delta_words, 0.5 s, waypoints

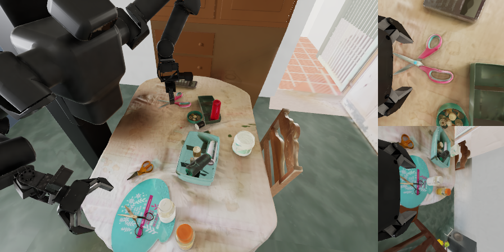R -230 551 183, 82 57 -12, -14 -2 -99, 107. L -100 667 844, 0 100 0, 19 0 -98, 106. Camera 695, 1 73 69, 100 -1 0

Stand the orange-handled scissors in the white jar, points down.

R right 58 down 57 away 37 tipnear 2 ccw 24 tipleft 23 L right 0 tipaway 0 open 1
